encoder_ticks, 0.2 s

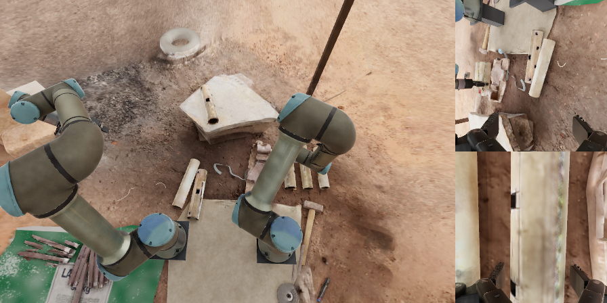R joints 59 -47 121 -165 -90 -30, 498 -366 45, 2 1 -100, 0 100 1, 78. L joints 129 -69 86 -75 -124 46, 389 531 414, 0 -71 -71, -7 71 -70, 87. Camera -175 -24 1287, 50 1 -87, 3 -100 1
2724,1508,3429,167,1025,1706,78,3521,1267,3023,1198,641,2574,87

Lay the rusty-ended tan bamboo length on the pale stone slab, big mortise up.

2724,1460,3435,209,1025,1706,78,3521,1267,3023,1198,641,2574,88
